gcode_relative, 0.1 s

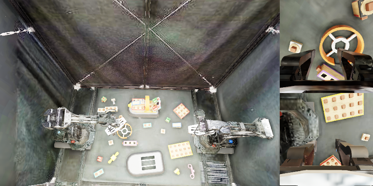R 2 -335 198, 0 0 -100, -1 100 0, 40. L 36 188 74, -3 -1 -100, 64 -77 -1, 45. Camera -219 19 1228, 44 2 -90, 3 -100 0

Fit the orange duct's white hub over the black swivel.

T1 G91 G1 X0.0 Y0.0 Z0.0 A0.0 B0.0 C0.0 S40.6
T2 G91 G1 X-0.8 Y1.0 Z-3.3 A0.2 B-0.1 C-0.3 S45.4
